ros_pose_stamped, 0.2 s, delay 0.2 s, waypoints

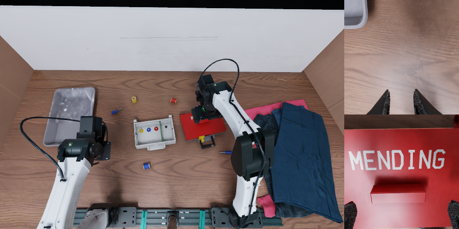R 406 -143 106, 4 -1 -100, 25 -97 2, 83. L 232 296 172, 24 23 -94, 6 -97 -23, 21. Camera 41 18 876, 45 -1 -89, 0 -100 1
right_pose: {position: {x: 0.4059, y: -0.1434, z: 0.1057}, orientation: {x: 0.992, y: 0.125, z: 0.019, w: 0.005}}
right_gripper: {position: 0.0832}
left_pose: {position: {x: 0.2321, y: 0.2958, z: 0.1718}, orientation: {x: -0.985, y: -0.014, z: -0.123, w: 0.117}}
left_gripper: {position: 0.0211}

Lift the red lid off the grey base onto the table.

right_pose: {position: {x: 0.4039, y: -0.1395, z: 0.0877}, orientation: {x: 0.992, y: 0.125, z: -0.002, w: 0.000}}
right_gripper: {position: 0.0844}
left_pose: {position: {x: 0.2328, y: 0.2958, z: 0.1711}, orientation: {x: -0.985, y: -0.017, z: -0.126, w: 0.115}}
